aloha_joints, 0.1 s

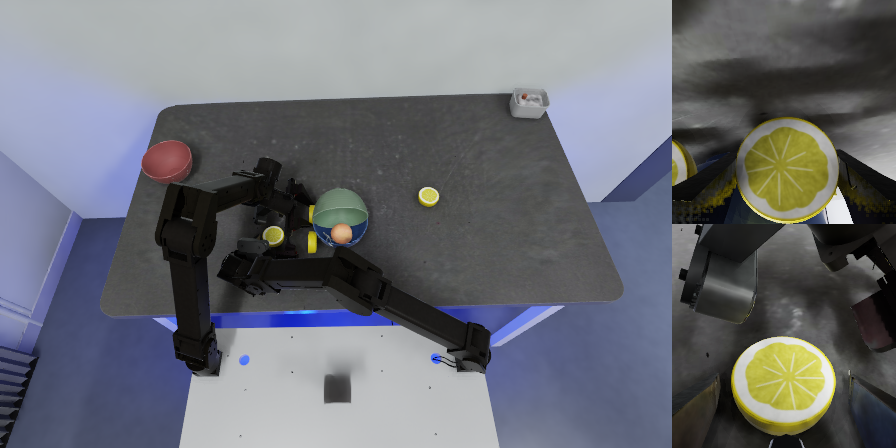R joints 71 156 120 -27 64 60, 327 176 13, 90 -10 -42, -11 -99 1, 78. L joints -16 119 77 -27 38 -110, 391 70 32, 6 -67 -74, 99 -2 11, 58. Camera -163 -17 920, 51 2 -86, -1 -100 -2
[-0.287, 2.075, 1.343, -0.466, 0.666, -1.917, 0.66, 1.237, 2.720, 2.096, -0.477, 1.110, 1.044, 0.89]

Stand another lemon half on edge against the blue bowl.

[-0.288, 2.079, 1.345, -0.476, 0.659, -1.916, 0.54, 1.236, 2.718, 2.092, -0.471, 1.109, 1.041, 0.90]
